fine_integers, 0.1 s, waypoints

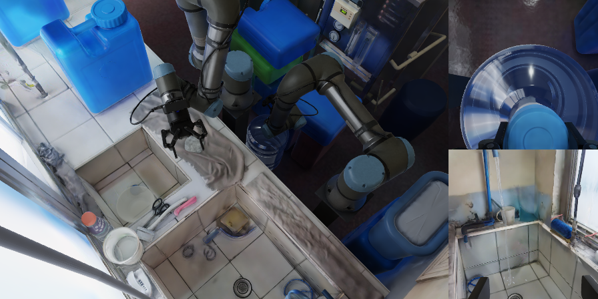R 394 -122 246, 38 88 -26, 92 -40 0, 88. L -247 -263 -418, -1 -22 -98, -100 3 0, 57. Camera 650 324 1284, -30 -33 -89, -74 67 0
39395,-12221,24604,-17365,-11401,-13241,8760,-24743,-26343,-41812,20742,-21307,2221,5732

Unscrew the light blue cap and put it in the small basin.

39406,-12229,24602,-17468,-11393,-13239,8757,-24646,-26080,-34554,20917,-21228,2207,1750
